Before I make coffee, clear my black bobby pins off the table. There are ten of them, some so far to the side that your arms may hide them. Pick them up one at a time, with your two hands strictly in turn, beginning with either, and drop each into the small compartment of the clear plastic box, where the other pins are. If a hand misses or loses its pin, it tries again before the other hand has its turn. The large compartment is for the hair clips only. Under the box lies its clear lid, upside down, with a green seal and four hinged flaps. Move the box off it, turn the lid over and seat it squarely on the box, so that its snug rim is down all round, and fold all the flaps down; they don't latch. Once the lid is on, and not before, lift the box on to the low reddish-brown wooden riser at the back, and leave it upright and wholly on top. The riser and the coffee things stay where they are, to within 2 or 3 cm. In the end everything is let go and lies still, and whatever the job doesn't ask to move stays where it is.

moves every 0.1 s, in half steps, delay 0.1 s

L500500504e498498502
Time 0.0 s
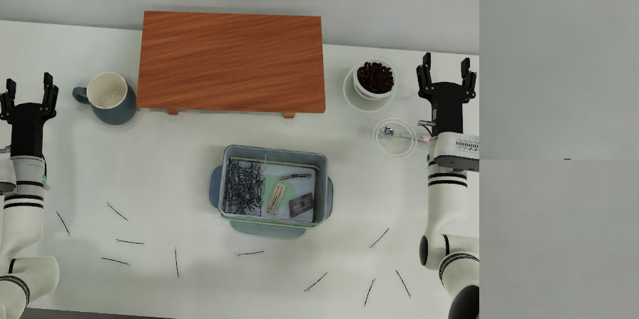C573 R595664355511498599599503489062e573621247 L412670344489500599598484511062e432622241

L501504512498502496500e493496507
L501506524495502493500e486490514
L502506538493504489500e476484521
L508508549488506485500e471478528
L513508557486508486500e462470533
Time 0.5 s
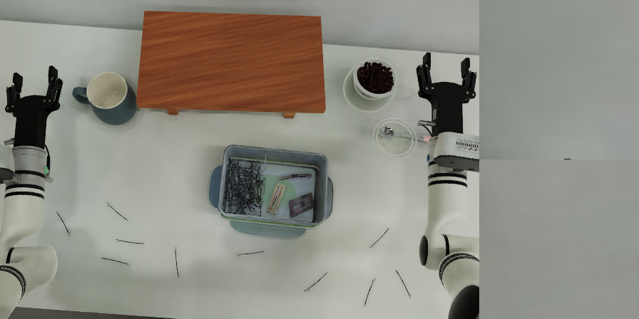C573 R595664355511498599599503489062e573621247 L414672351492507599597476509062e428619244

L519506562482510484500e454462538
L528502563480512480500e446454541
L536494562478514481500e449446542
L545494555474516483500e453440544
L560490543470518483500e453430544
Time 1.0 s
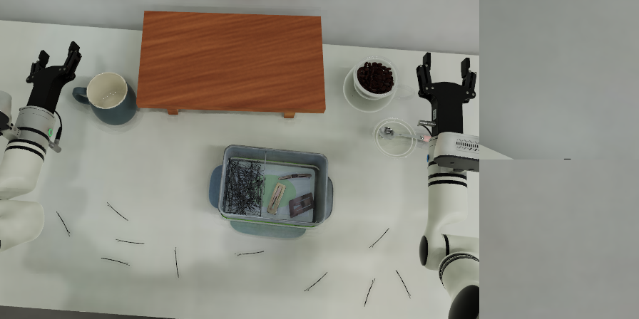C573 R595664355511498599599503489062e573621247 L424675364507528596591460505062e418608254

L564484529468518486500e455422544
L568478510466520488500e459414541
L567476490463522492500e460406537
L565472468459522497500e463400529
L560468445460522501500e468396522
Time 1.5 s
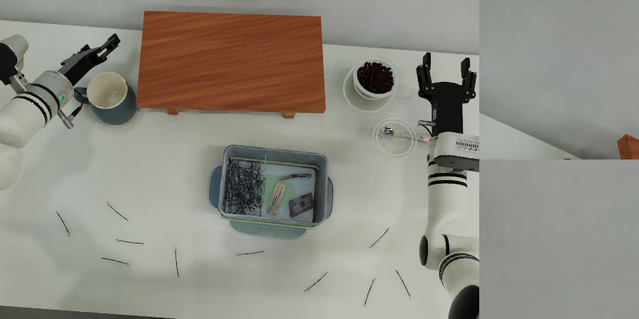C573 R595664355511498599599503489062e573621247 L444674363528557578588452504062e409587263

L549464422458520505500e472394515
L533466401457520509500e477392507
L519458389459518513500e477398495
L503460373462516517500e482400488
L484460363464518522500e488402481
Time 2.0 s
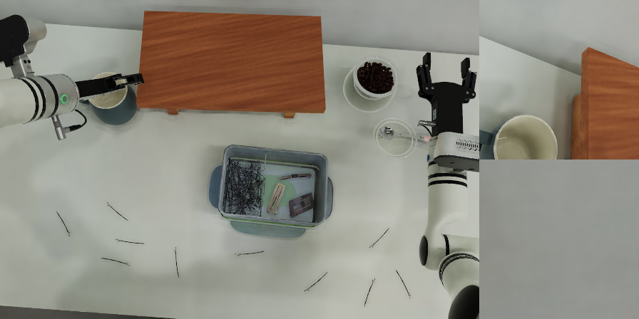C573 R595664355511498599599503489062e573621247 L454667334533583544592460506062e403563264

L470456365465514524500e489408475
L460456364467512526500e492416471
L452456367471512526500e494424466
L445458376475510525500e494432464
L442460386479506525500e496442464
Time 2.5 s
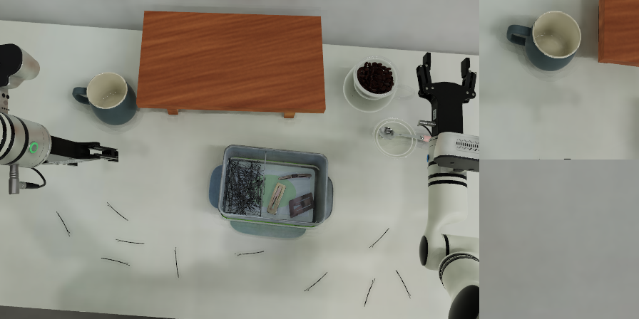C573 R595664355511498599599503489062e573621247 L444658298517598514598483504062e401544258

L446462400481506522500e498452466
L450466417484506520500e498460470
L458472434488504518500e499470474
L468480451493502513500e500478480
L481486474497502506500e498486486
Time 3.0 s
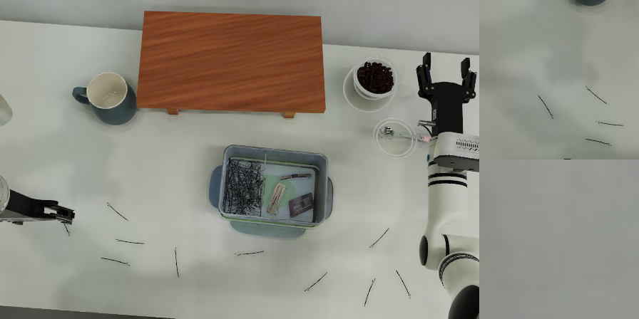C573 R595664355511498599599503489062e573621247 L434651278501600500600499501062e401534252

L491494491e499494494
L496498498
hold
hold
hold
R498496480488500501464 L512510497500498500464
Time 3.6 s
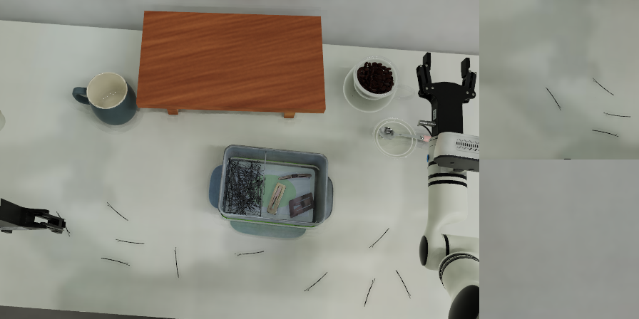C573 R595664355511498599599503489062e573622242 L432650276500600500600500500062e401534252

R494492462478498501464 L523520493500498500464
R492482414456502501475e481544273 L543536487500500500476
R494470378438504501493e613486265 L550544482500498500494
R497446359430506502500e719414313 L564554476
R482460351436508504500e719392361 L545534485
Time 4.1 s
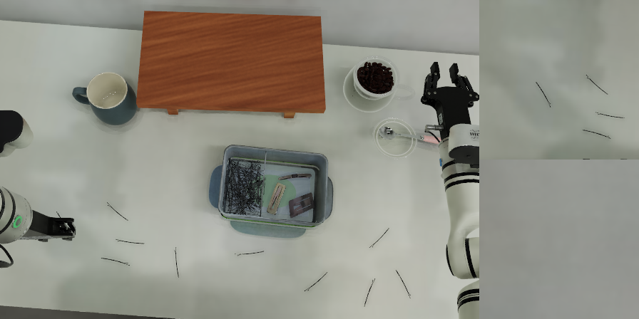C573 R596661350507521598600499494027e580622222 L441659274499600501600501506028e406539259

R455484308418504508500e745328423 L550538482498504498500
R453518274402500508500e722292486 L560554481500496500500
R466528260392496503500e684272541 L581570468498500498500
R472532264391490497500e625284572 L584572464498502498500
R483514291403488493500e572314584 L580572464498500500500
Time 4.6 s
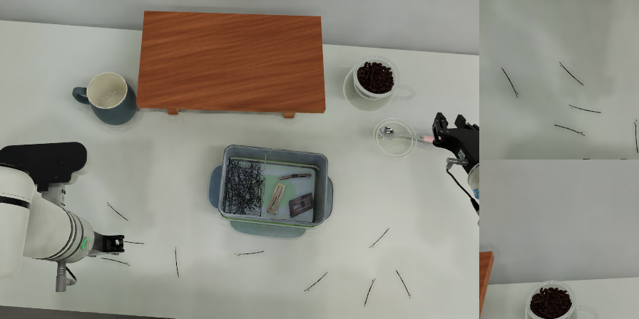C573 R586660312503575566600503493027e616593217 L456672269500600501599500510028e418552272

R489504322417490494500e532354581 L577568467498500500500
R488496350427490497500 L575566467498500498500
R487496375437492499500 L567558470
R489498389444496501500 L559552471498500500500
R490500417458496501500 L548540478
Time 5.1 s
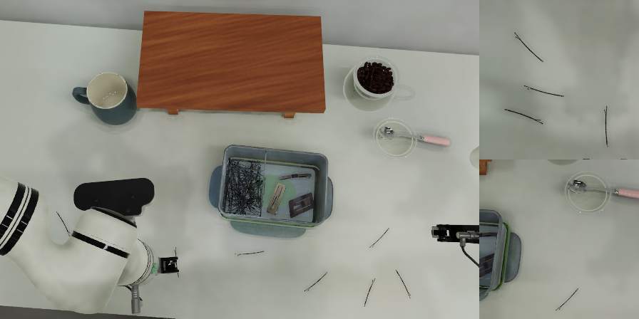C573 R582662272500600506600500500027e622568233 L472687263500600501599500513028e433569278

R491500443470498500500 L540530481498500498500
R495500472486500500500 L521516489
R495500495 L509506495
hold
hold
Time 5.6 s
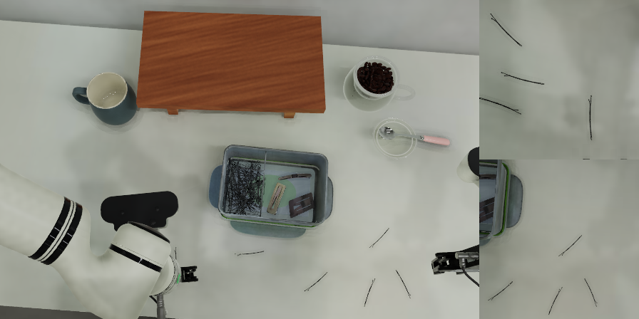C573 R581662264500600493600500501027e620569239 L477691261500600500599500513028e438576278

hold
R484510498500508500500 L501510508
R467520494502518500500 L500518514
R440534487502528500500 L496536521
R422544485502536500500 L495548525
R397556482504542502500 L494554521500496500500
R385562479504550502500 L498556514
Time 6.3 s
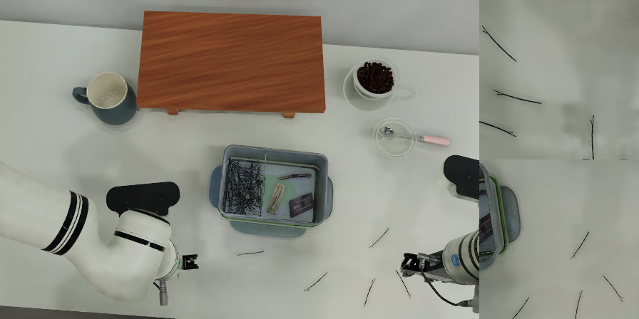C573 R568671262501600496594497467027e613582245 L476700268500600501599500514028e438581277

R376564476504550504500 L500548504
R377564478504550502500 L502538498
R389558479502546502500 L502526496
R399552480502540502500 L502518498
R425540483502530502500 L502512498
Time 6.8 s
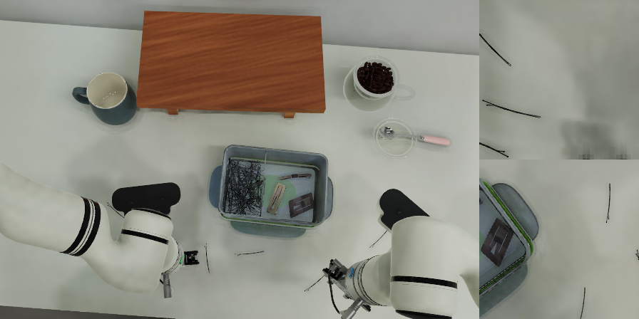C573 R542687257501600499569499427027e595606252 L476708269500600500599500515028e439587276

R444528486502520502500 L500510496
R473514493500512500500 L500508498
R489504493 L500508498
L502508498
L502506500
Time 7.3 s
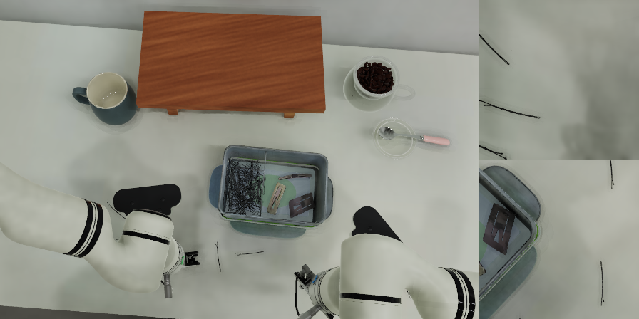C573 R535690256500600500562500421027e586613251 L476709268500600500599500515027e439588275

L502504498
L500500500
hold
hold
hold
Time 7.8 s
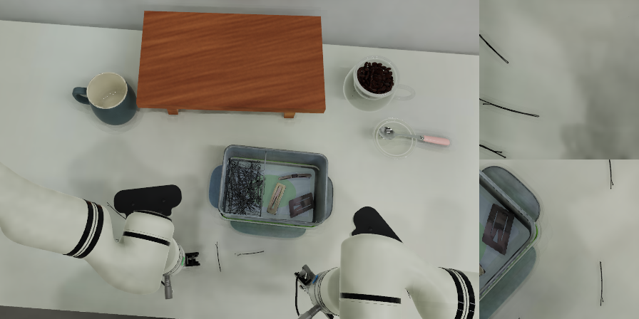C573 R535690256500600500562500421027e586613251 L476709268500600500599500514026e439587275

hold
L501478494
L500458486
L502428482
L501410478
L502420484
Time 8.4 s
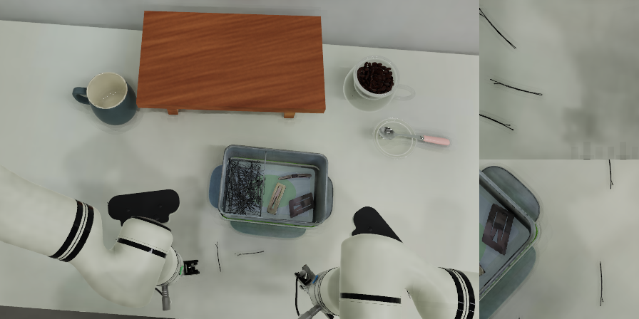C573 R535690256500600500562500421027e586613251 L477697262501600499599499515026e438582277

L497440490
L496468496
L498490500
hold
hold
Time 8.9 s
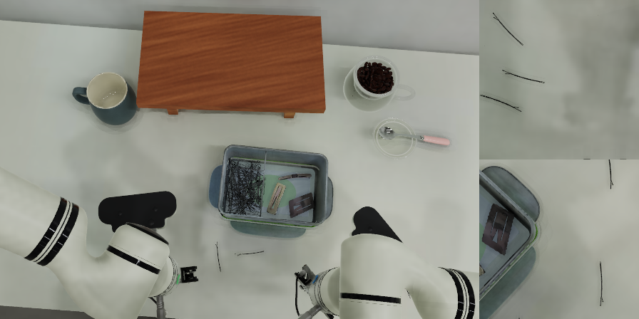C573 R535690256500600500562500421027e586613251 L477689261500600500599499514026e438575279

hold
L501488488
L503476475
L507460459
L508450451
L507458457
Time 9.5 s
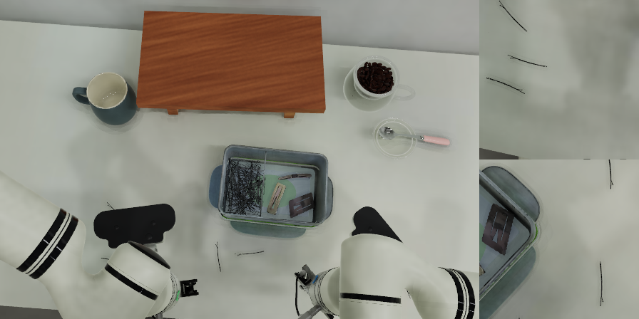C573 R535690256500600500562500421027e586613251 L478682253500600500599500516026e439573279

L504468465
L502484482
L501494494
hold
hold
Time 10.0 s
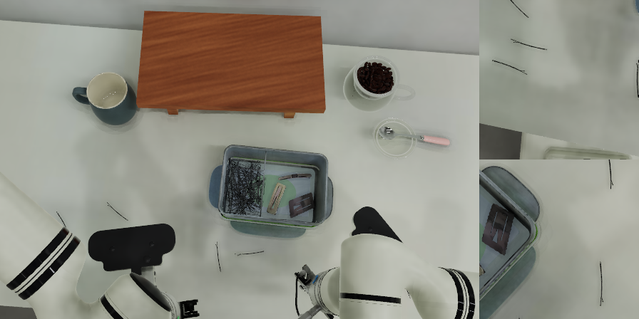C573 R535690256500600500562500421027e586613251 L479678249500600500599500514026e441572279

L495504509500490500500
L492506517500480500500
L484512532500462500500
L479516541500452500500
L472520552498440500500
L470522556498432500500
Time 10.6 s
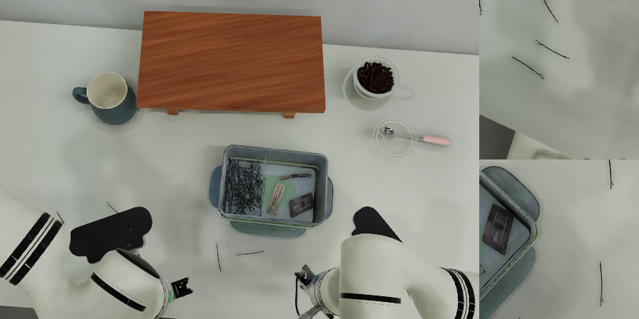C573 R535690256500600500562500421027e586613251 L475681256500600500589500546026e433574278

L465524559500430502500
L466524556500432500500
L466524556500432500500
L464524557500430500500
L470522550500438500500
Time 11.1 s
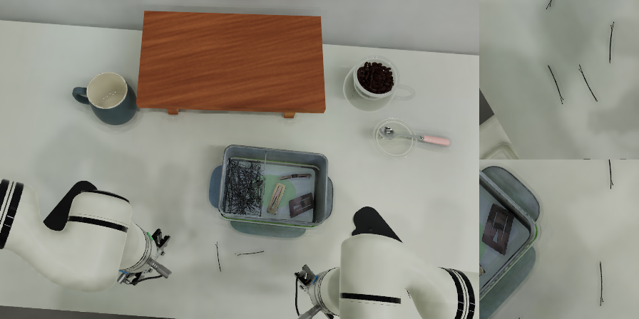C573 R535690256500600500562500421027e586613251 L467687271500600500545500589026e422576275

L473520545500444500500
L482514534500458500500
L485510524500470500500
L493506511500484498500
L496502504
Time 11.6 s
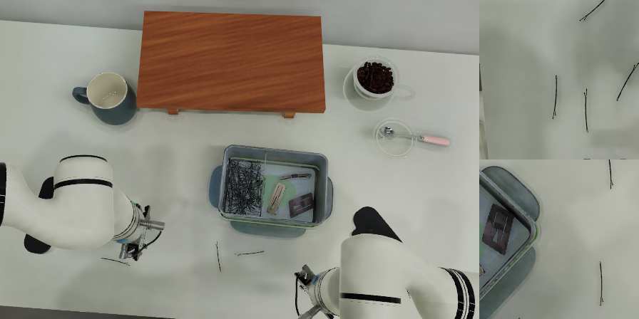C573 R535690256500600500562500421027e586613251 L463690279500600500514500599026e418579273

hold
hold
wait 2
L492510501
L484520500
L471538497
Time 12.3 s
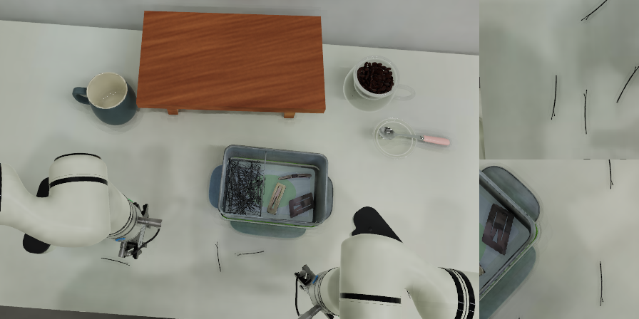C573 R535690256500600500562500421027e586613251 L461692279500600500513500599026e417580271

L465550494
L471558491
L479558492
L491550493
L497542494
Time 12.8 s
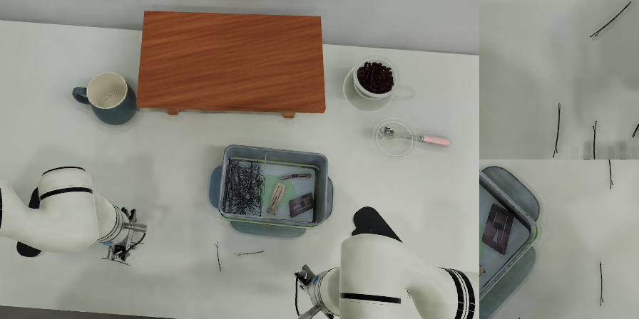C573 R535690256500600500562500421027e586613251 L454705279500600501513499599026e415587268

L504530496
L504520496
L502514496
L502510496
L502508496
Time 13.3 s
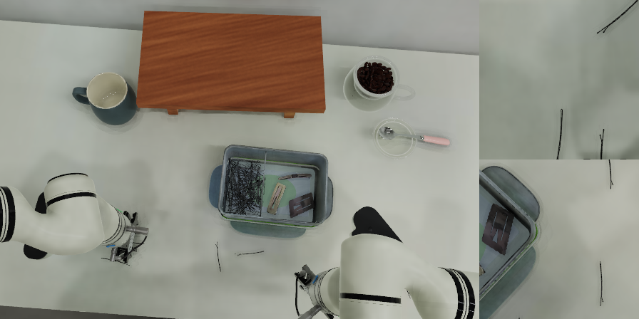C573 R535690256500600500562500421027e586613251 L454709279500600500513500599026e416590267

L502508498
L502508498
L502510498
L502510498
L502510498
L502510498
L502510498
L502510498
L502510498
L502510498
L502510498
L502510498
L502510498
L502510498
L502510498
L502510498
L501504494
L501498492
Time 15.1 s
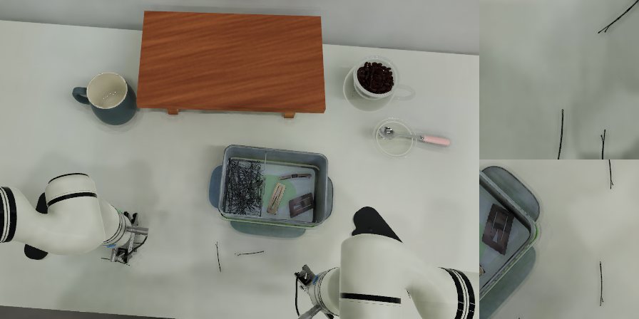C573 R535690256500600500562500421027e586613251 L454709279500600500512500599026e416591267

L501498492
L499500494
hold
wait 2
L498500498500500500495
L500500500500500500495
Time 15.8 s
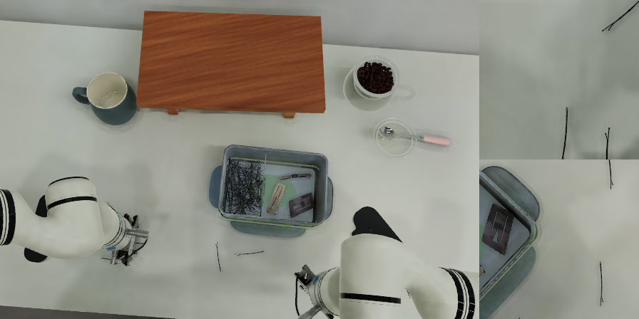C573 R535690256500600500562500421027e586613251 L454709278500600500513500599025e416591267

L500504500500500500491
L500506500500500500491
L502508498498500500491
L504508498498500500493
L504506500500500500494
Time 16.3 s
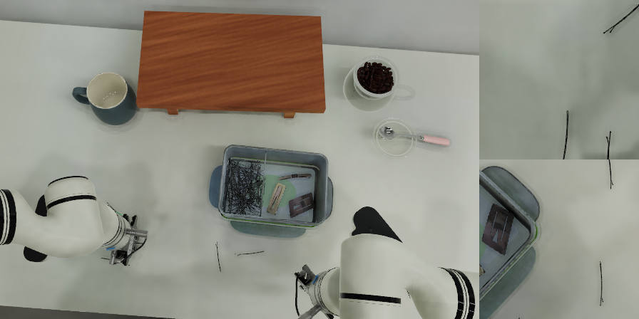C573 R535690256500600500562500421027e586613251 L454710277500600499512501599010e416591267

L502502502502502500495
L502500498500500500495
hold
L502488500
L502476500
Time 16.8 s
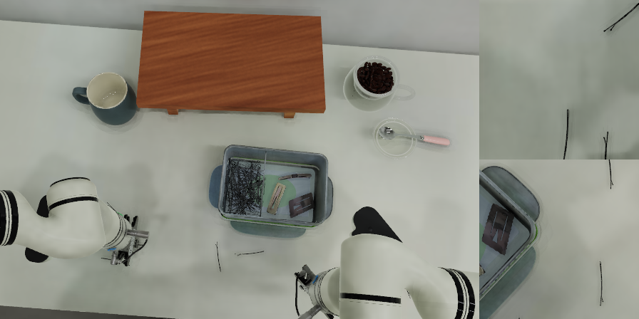C573 R535690256500600500562500421027e586613251 L454710277500600500513500599001e416590267

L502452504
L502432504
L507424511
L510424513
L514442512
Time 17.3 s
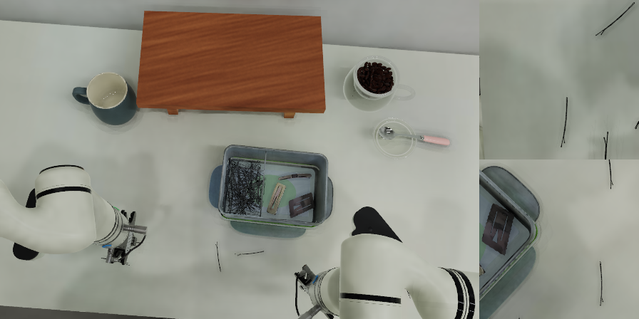C573 R535690256500600500562500421027e586613251 L457695278500600499513501599001e414582269

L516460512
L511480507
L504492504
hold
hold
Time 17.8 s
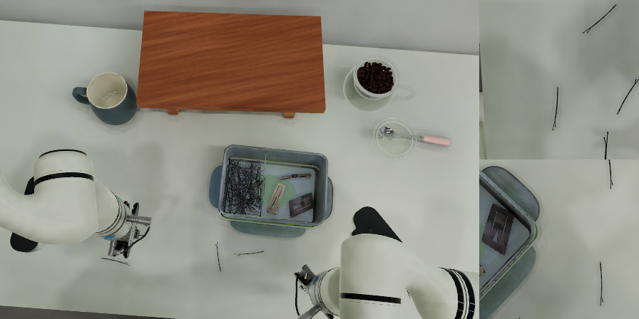C573 R535690256500600500562500421027e587613250 L459690279500600500513500599001e417578272

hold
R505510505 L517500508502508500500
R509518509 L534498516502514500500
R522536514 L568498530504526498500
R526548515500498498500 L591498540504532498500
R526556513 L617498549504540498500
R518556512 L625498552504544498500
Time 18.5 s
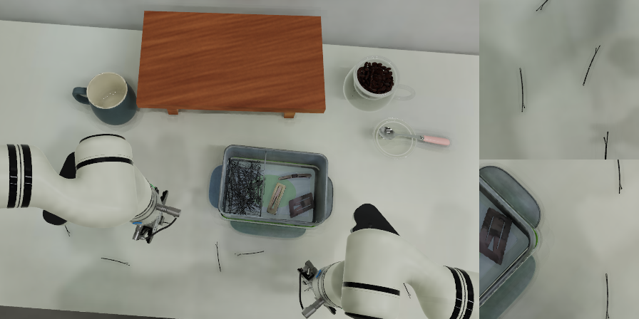C573 R538699258500600500563500423027e589614248 L474689289501600503536497593001e430579275

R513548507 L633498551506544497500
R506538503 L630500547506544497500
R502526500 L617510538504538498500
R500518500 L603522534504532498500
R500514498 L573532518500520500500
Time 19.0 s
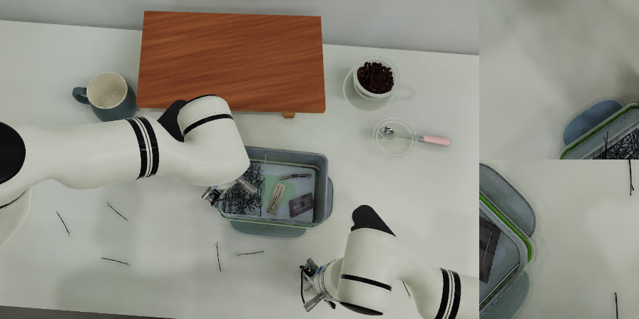C573 R540708259500600500563500422027e589615246 L503690303504600507566492574001e454583276

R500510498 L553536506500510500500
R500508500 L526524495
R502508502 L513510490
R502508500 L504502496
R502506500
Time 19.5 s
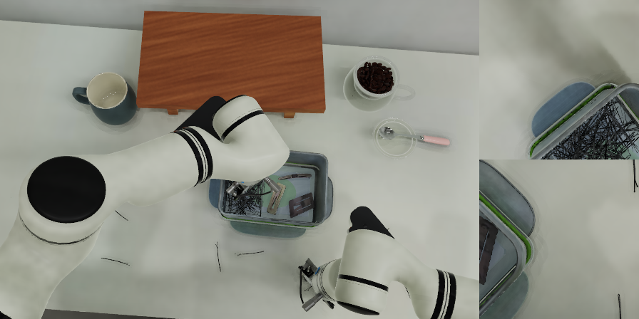C573 R540710259500600500563500422026e589615245 L509694304504600507570492571001e466588271

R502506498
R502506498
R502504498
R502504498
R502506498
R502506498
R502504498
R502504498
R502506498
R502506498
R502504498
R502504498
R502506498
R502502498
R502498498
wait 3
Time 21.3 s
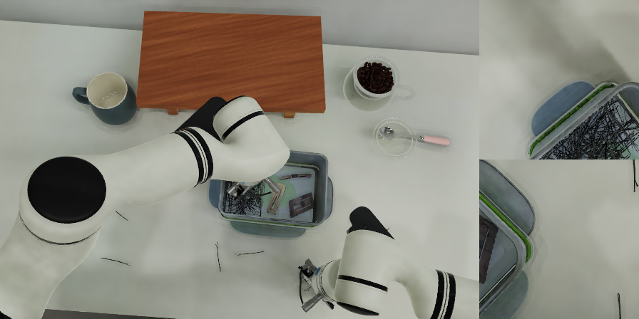C573 R540710259500600500563500422025e589615245 L509695304505600507570492571001e466588271

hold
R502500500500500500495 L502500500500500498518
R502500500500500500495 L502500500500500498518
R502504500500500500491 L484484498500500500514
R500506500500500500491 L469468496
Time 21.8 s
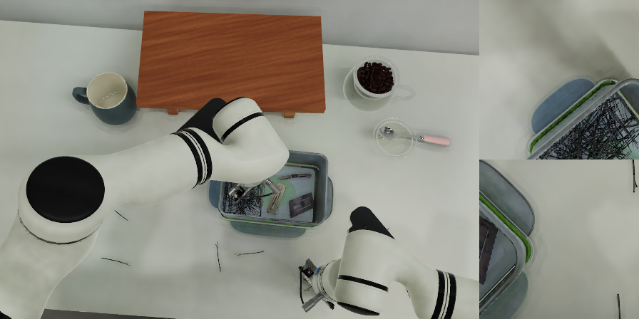C573 R540710259500600500563500422019e589615245 L509694302506600507570491571018e462586273

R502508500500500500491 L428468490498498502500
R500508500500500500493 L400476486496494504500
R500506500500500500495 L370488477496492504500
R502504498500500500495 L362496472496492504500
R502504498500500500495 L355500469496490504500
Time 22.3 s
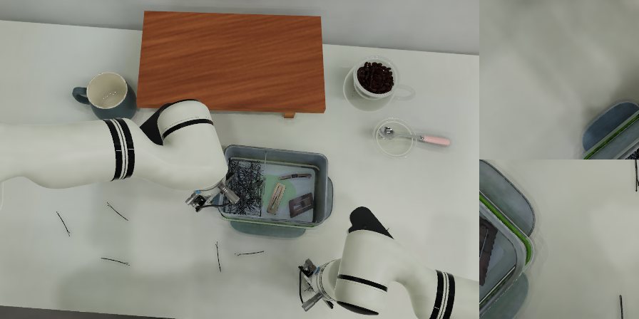C573 R540711259500600500562500422003e589616245 L486689295503600503568495574018e441580277

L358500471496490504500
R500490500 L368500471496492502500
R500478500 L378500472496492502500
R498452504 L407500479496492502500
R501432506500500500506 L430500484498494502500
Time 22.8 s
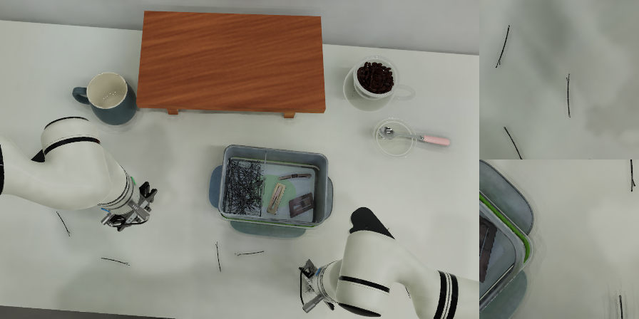C573 R540706259500600500562500422001e589615246 L456690288500600500563500578018e418575273

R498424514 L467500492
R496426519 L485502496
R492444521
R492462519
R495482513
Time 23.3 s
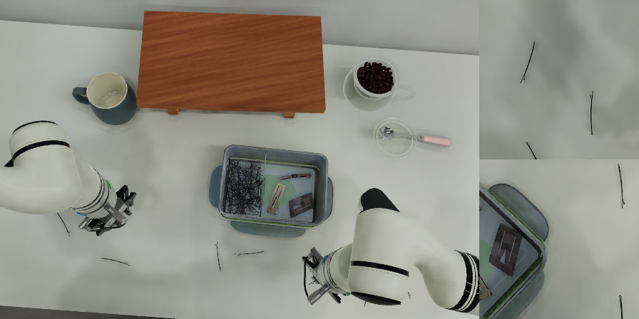C573 R538691263500600499562500422001e589611252 L452690287500600500562500579018e413574271

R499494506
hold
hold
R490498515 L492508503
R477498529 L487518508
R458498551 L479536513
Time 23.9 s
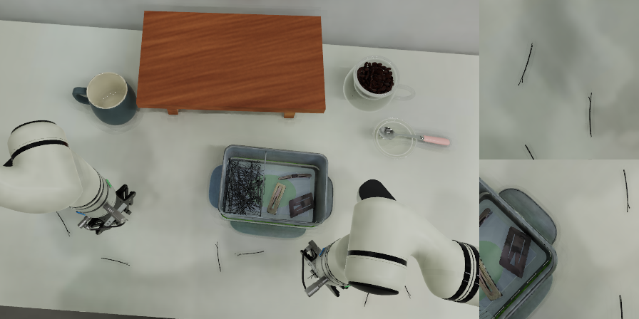C573 R536690266500600500562500422001e585610256 L451691288500600501562499578018e414576271

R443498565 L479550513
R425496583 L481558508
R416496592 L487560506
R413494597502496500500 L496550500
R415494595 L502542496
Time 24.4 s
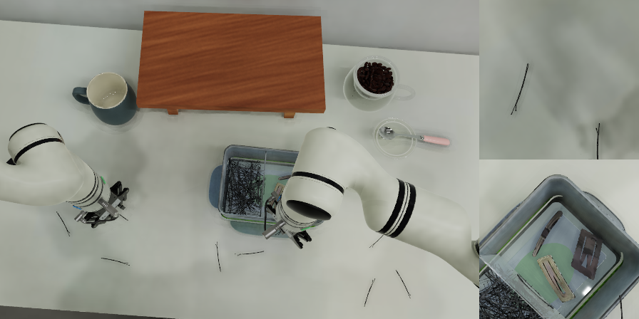C573 R520689288501600500563499422001e568605266 L446704292500600501562500578018e415583269

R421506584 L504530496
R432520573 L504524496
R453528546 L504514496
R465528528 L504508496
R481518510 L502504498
